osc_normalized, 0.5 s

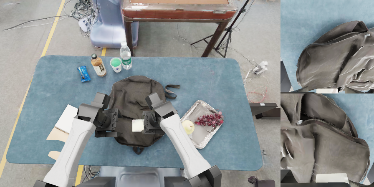R 349 -20 132, -3 19 -98, -100 -1 2, 55. L 345 83 158, 1 -19 -98, 100 0 1, 74. Camera 200 -17 885, 39 1 -92, -1 -100 -1

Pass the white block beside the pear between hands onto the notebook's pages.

[-0.004, -0.008, -0.005, 0.000, 0.008, -0.001, -0.10, 0.007, -0.178, -0.072, 0.002, 0.007, -0.001, -0.99]
